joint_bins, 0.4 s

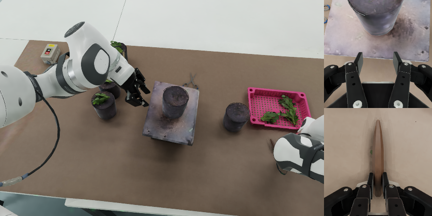R joints -15 -23 17 -168 16 151 -33, 351 -413 18, 10 2 -99, 34 -94 1, 17. L joints -24 -6 -3 -128 -38 130 89, 479 114 172, 1 -50 -87, -100 -1 0, 55. Camera -10 5 864, 54 6 -84, 9 -100 -1

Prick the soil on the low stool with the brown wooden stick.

127 128 129 128 129 128 128 0 128 128 128 128 128 128 128 162
